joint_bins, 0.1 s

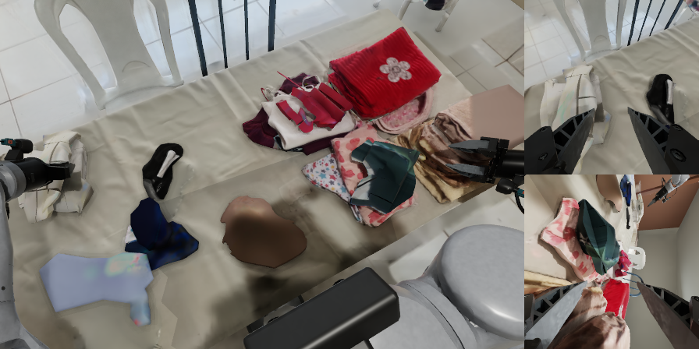R joints -18 27 -33 -75 -67 -48 -68, 180 -523 182, 72 54 -42, 35 25 91, 74. L joints 42 -43 -57 -67 -18 56 -46, 585 331 166, 49 -25 -83, -46 -89 0, 50. Camera 103 31 824, 35 -18 -92, -45 -89 0

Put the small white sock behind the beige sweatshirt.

128 128 128 128 128 128 128 229 128 125 133 121 130 129 126 154
